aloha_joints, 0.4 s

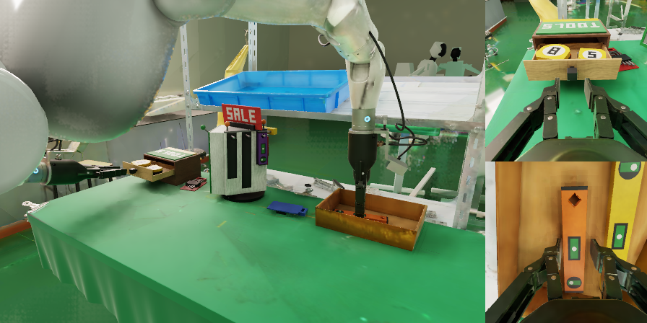R joints 117 -68 -154 24 -29 -64 161, 455 -385 20, 1 -7 -100, -99 -15 0, 38. L joints 19 66 -9 -63 -3 62 71, 255 350 83, 97 -8 -24, -9 -100 -1, 33. Camera -435 -534 422, 82 49 -28, 51 -86 0
[0.337, 1.156, -0.163, -1.099, -0.056, 1.090, 1.243, 0.34, 2.043, -1.194, -2.696, 0.420, -0.509, -1.115, 2.809, 0.39]

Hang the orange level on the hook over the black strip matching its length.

[0.337, 1.156, -0.163, -1.099, -0.056, 1.090, 1.243, 0.36, 2.041, -1.197, -2.694, 0.421, -0.511, -1.111, 2.811, 0.40]
